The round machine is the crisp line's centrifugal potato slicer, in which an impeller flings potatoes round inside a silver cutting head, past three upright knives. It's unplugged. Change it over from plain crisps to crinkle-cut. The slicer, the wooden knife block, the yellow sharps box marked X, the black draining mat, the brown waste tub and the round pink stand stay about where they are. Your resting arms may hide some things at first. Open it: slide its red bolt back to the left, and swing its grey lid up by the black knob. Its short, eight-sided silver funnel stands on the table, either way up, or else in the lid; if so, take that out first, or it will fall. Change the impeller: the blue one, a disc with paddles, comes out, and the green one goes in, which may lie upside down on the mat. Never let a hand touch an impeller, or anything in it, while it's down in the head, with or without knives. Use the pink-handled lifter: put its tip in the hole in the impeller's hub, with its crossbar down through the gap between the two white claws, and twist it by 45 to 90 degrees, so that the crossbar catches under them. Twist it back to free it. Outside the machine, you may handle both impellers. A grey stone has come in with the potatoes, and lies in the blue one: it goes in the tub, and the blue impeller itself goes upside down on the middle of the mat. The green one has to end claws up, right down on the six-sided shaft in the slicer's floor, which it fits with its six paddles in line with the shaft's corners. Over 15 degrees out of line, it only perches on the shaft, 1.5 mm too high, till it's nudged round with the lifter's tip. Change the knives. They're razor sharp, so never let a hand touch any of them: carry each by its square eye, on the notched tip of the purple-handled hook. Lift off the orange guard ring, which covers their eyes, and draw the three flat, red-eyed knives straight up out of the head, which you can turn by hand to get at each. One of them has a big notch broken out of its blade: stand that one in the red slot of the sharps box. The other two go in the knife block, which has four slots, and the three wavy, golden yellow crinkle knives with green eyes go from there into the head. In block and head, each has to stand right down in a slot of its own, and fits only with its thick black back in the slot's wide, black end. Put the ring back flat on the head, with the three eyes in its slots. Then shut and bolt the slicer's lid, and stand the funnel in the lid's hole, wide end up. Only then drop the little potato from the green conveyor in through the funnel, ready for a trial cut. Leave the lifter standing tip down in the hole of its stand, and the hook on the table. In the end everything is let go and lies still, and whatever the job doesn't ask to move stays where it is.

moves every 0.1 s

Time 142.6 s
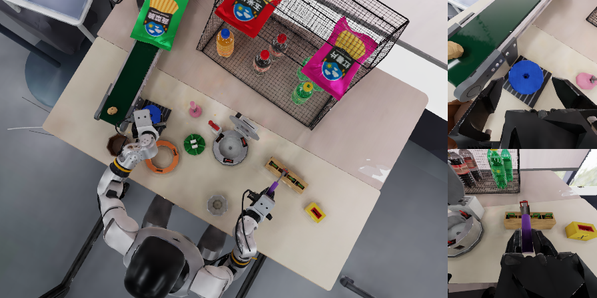C585 R539791243554551567579497438016e506791178 L434802307488571570598499518081e408778244

hold
hold
hold
hold
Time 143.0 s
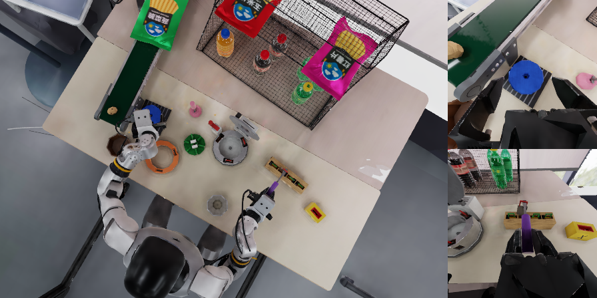C585 R539791243554551567579497438016e506791178 L434802307488571570598499518081e408778244

hold
hold
hold
hold
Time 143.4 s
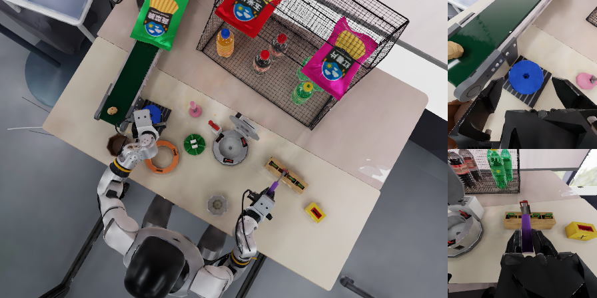C585 R539791243554551567579497438016e506791178 L434802307488571570598499518081e408778244

hold
hold
hold
hold
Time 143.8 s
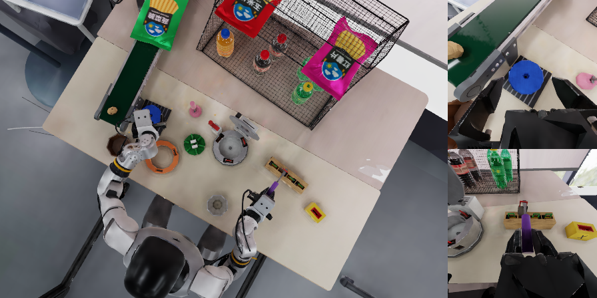C585 R539791243554551567579497438016e506791178 L434802307488571570598499518081e408778244

hold
hold
hold
hold
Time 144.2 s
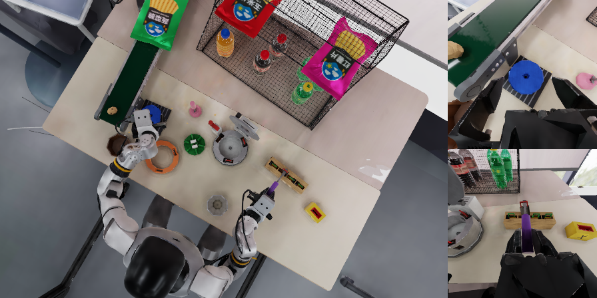C585 R539791243554551567579497438016e506791178 L434802307488571570598499518081e408778244

hold
hold
hold
hold
